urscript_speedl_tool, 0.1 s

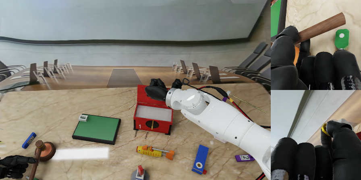R 87 585 629, 16 43 89, 98 0 -18, 2, tips 18 -139 180, 15 -151 181, -3 -130 114, 11 -124 105, 25 -126 96. L -415 741 331, 94 6 34, -9 99 10, 12, tips -6 143 198, -10 155 184, -25 138 99, -4 131 97, 12 130 94. Camera 810, -1 71 70, 100 2 0

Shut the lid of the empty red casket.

speedl(in_tool([0.000, 0.000, 0.000, 0.00, 0.00, 0.00]), a=5) # right
rq_move(255) # right
set_thumb([0.000, 0.000, 0.000]) # right
set_index([0.000, 0.000, 0.000]) # right
set_middle([0.000, 0.000, 0.000]) # right
set_ring([0.000, 0.000, 0.000]) # right
set_little([0.000, 0.000, 0.000]) # right
speedl(in_tool([0.021, -0.005, 0.092, -0.48, 0.65, 0.85]), a=5) # left
rq_move(255) # left
set_thumb([0.000, 0.000, 0.000]) # left
set_index([0.000, 0.000, 0.000]) # left
set_middle([0.000, 0.000, 0.000]) # left
set_ring([0.000, 0.000, 0.000]) # left
set_little([0.000, 0.000, 0.000]) # left
